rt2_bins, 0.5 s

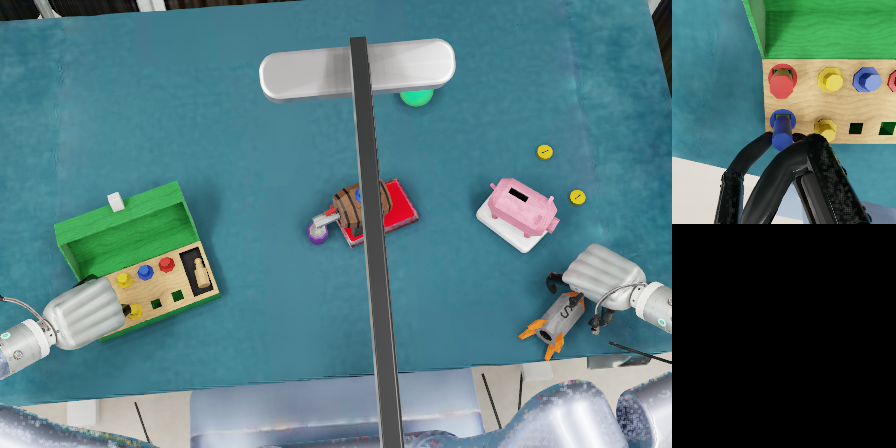R 252 -380 43, -23 25 -94, 74 67 0, 66, tips -14 84 132, -24 138 147, -25 78 85, -39 80 71, -56 81 63. L 305 366 62, 0 0 -100, 29 -96 0, 17, tips 29 95 117, 53 114 138, 40 78 77, 54 79 64, 69 81 54. Camera -60 29 1331, 35 -3 -94, -9 -100 0

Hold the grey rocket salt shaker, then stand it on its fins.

0 126 130 119 128 128 128 99 128 128 128 128 128 128 128 128 128 128 128 128 128 128 128 128 128 128 128 128 128 255 128 128 128 128 128 128 128 128 128 128 128 128 128 128 128
